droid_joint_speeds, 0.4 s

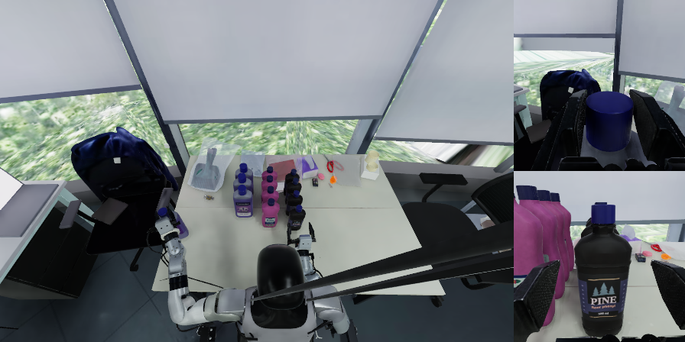R joints 0 -22 24 -28 11 -2 -28, 308 -131 145, 99 -2 14, -2 -100 -1, 83. L joints -2 60 29 -2 -56 6 17, 329 433 257, 87 46 17, 47 -88 1, 38. Camera -107 62 1010, 64 -1 -76, -3 -100 -1

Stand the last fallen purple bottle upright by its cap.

[0.00, 0.00, 0.00, 0.00, 0.00, 0.00, 0.00, 0.00, -0.02, 0.00, -0.02, 0.01, 0.01, -0.01, 0.01, 1.00]
